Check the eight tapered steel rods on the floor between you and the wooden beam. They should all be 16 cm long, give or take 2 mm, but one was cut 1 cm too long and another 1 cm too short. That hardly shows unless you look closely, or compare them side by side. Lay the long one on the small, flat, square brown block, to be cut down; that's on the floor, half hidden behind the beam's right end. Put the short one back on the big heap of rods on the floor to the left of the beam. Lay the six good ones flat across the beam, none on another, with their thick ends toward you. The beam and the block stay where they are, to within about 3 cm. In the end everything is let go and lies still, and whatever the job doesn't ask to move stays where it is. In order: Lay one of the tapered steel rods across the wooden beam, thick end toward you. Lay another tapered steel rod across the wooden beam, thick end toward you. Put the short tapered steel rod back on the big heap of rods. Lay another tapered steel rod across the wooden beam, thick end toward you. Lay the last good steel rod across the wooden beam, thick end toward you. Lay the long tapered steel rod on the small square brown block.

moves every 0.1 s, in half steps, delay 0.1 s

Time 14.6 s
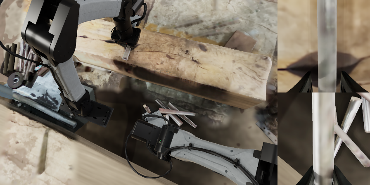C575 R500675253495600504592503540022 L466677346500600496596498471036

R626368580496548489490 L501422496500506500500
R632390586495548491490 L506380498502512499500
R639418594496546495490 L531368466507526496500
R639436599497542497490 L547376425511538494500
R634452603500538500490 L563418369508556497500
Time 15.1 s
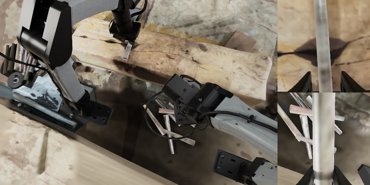C575 R526659273502600501600498501022 L470663342501600497593498462036

R626460605503532503490 L572454343506566498500
R622472611503528503490 L572480337506572498506
R621484613501524502490 L574486344507576496506
R610498606501516502490 L581484352509580489505
R601506599503510503490 L587484357511582484500
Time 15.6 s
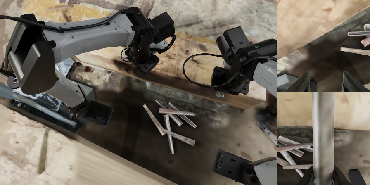C575 R554659295502600498596497471022 L486661307498600497560498420042

R565512567506500504490 L591492357510584480500
R532518546508494504490 L596496358508584478500
R505504528509490503490 L598512359506582479500
R496494520509490503490 L605524361504580480500
R498488511508494504490 L610542364501576478500
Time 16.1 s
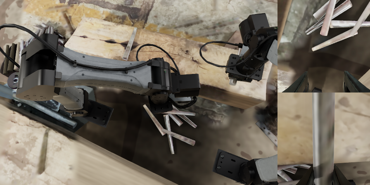C575 R563664303502600498595498469022 L500665275501600498505498400043

R498488507505494503490 L613552365498572475500
R497488505503496503490 L600576388496562476500
R499488503 L588594409494554477500
R499488503 L567578443495534479500
R499488504 L556556464496520480500
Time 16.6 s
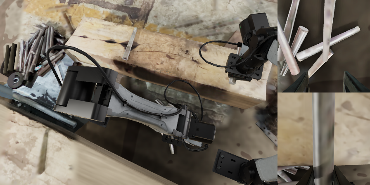C575 R562664304501600499596499470022 L511686255503600497466498406043

R499488504 L545520478494510481500
R499488504 L537498483495506485500
R499488504 L527490487496504489500
R499488504 L519490487497504491500
R499488504 L517490488497504492500
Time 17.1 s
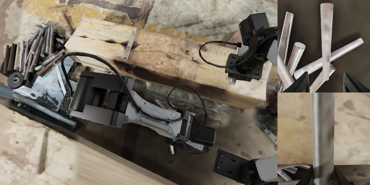C575 R562664303501600498596499471022 L515689254508600495464498407043

R499490504 L515490489497502492500
R501492504 L514492491498502494500
R501494502 L510492492
R501496502 L509492495
L507492496
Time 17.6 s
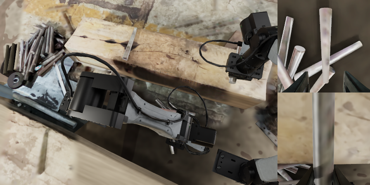C575 R562662304501600500596499471022 L516689253509599495462499407043

L508492497
L508492497
L506492498
L504494499
hold
hold
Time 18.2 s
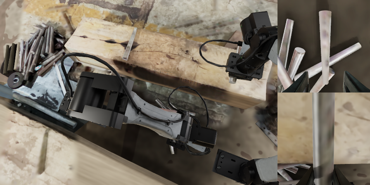C575 R562662304500600500596499471022 L517689253510599494462499407043

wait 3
R500522500 L504512499496500495500
R500544500 L506528498494500489500
R500570500 L509554497490500478500
R501590496 L506576498488500470500
R500586494 L514584497489500472500
R501576497 L527586493490500476500
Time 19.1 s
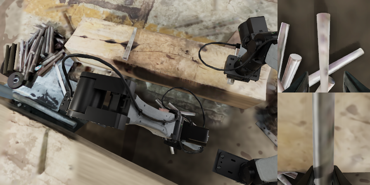C575 R562669304500600502596500471022 L516697252520597489462498408043

R501554497496500499515 L531576492494500483500
R501538496497500499515 L520568496497500491500
R501534491496500499514 L509554501
R501534483491500499500 L503548503
R502534476489500498500 L501542504499498498495
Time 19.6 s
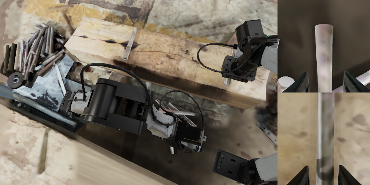C575 R562672307500600506596502471036 L521707251527595487461498408043

R502534474487500498500 L499536504500498500495
R502532476487500498500 L497526505500498500460
R504528480489500499500 L496520506501498502462
R502520487493500498500 L496518506501498502482
R502510493 L496518506501498502482
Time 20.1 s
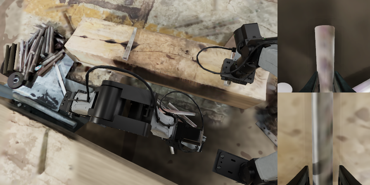C575 R562676304500600501596500471036 L521709250528595487461498408019

L496518506501498502482
L496518506
L496518506
L496518506
L494518506
L491518505
L487518504
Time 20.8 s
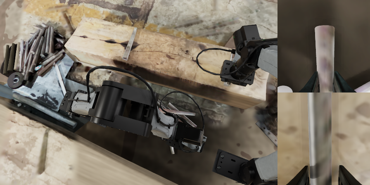C575 R562676304500600500596500471036 L523709250530594486461499408019

L483518506502500506490
L483516506502500506490
L481516506503500508490
L479516507501500508490
L479516507503500508490
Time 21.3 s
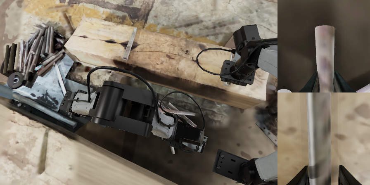C575 R562676304501600501596499471036 L523709250531594486461499408019

L479516507503500508490
L479502507501500508490
L479486507501500508490
L477446508501500510490
L479408507501500510490
L479342511500492506490
L492284515499486496490
R498480501 L496248533497476486490
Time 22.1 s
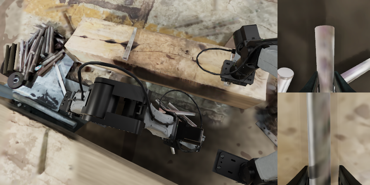C575 R562676304501600501596499471036 L517698252522597488463497407019

R498462501 L487246555497468486490
R497426499499498503500 L457280597499462490490
R496394495499494503500 L425316629501458497490
R467386477501486502500 L396366655502456499490
R440390459501480502500 L379398667502456499490
